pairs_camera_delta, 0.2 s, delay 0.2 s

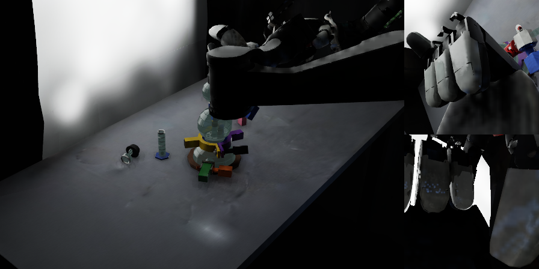R 248 -217 1248, -25 -7 -97, 97 -3 -24, 16, tips 44 94 67, 45 52 72, 27 74 5, 40 74 -9, 51 73 -27. L 24 -210 1163, -96 -25 8, -8 57 81, 29, tips 36 -100 69, 35 -45 71, 12 -75 5, 24 -76 -10, 38 -77 -26. Camera 737, 0 -86 -51

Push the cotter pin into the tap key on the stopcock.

R: position x=+6 y=+7 z=+4 rotation rx=+15.7 ry=-3.5 rz=+5.1 grip=-16 thumb thumb_x=+0 thumb_y=+0 thumb_z=+0 index index_x=+0 index_y=+0 index_z=+0 ring ring_x=+0 ring_y=+0 ring_z=+0 | L: position x=+0 y=+0 z=+0 rotation rx=+0.0 ry=+0.0 rz=-0.1 grip=+6 thumb thumb_x=+0 thumb_y=+1 thumb_z=+0 index index_x=+0 index_y=-1 index_z=+0 little little_x=+0 little_y=+0 little_z=+0
